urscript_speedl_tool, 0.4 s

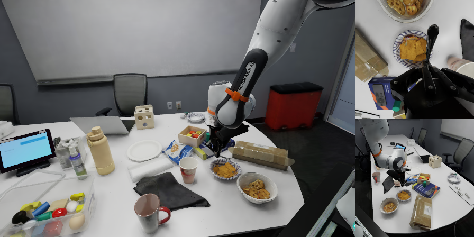R 150 511 668, 1 100 1, -89 1 -45, 7. Camera 630, -3 42 91, 100 7 0

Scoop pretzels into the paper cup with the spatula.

speedl(in_tool([0.075, -0.063, -0.034, 0.04, 0.32, -0.28]), a=5)
rq_move(254)
